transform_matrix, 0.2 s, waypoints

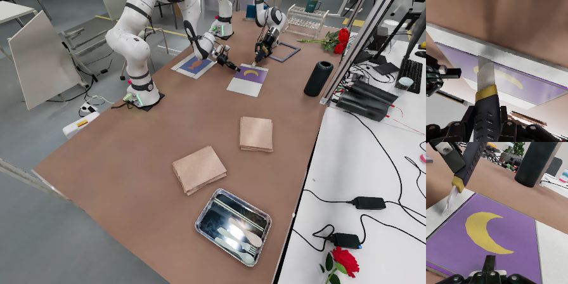R 377 29 24, 92 11 -37, 27 -86 42, 0. L 471 146 81, -7 -87 -48, 92 13 -37, 32. Camera 819 -1102 767, -30 51 -80, 87 50 -1
right matrix: 0.271 0.274 0.923 0.377 0.491 -0.864 0.112 0.029 0.828 0.423 -0.368 0.024; gripper: 0.000
left matrix: -0.380 0.922 -0.073 0.471 0.472 0.125 -0.873 0.146 -0.795 -0.366 -0.483 0.081; gripper: 0.032

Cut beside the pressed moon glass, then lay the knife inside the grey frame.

right matrix: 0.270 0.312 0.911 0.368 0.474 -0.866 0.157 0.037 0.838 0.390 -0.382 0.007
left matrix: -0.379 0.922 -0.082 0.504 0.471 0.116 -0.874 0.146 -0.796 -0.371 -0.478 0.067; gripper: 0.000
